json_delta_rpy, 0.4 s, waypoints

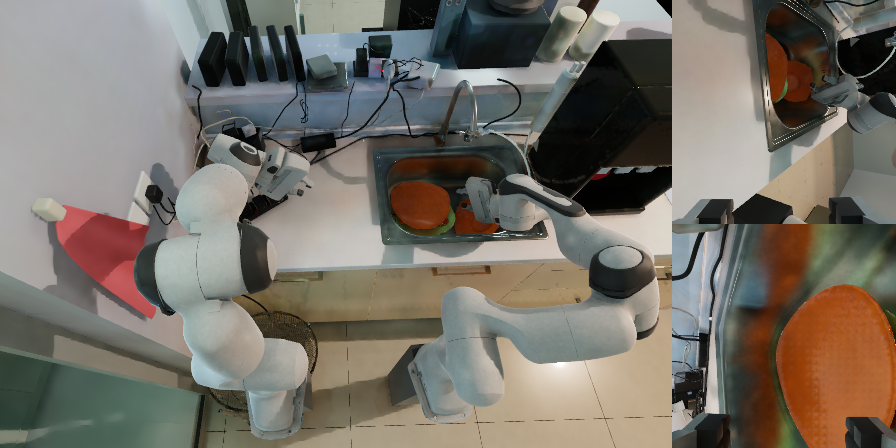R 536 -442 15, 51 71 -49, -27 -41 -87, 59. L 492 112 221, -17 -80 -58, -12 -57 82, 46. Camera -143 48 1095, 50 -2 -87, -9 -100 -2

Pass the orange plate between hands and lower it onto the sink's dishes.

{"right": {"position": {"x": -41.1, "y": -6.5, "z": 83.9}, "rotation": {"roll": -8.9, "pitch": 14.2, "yaw": 4.1}, "grip": 0.77}, "left": {"grip": 0.58}}
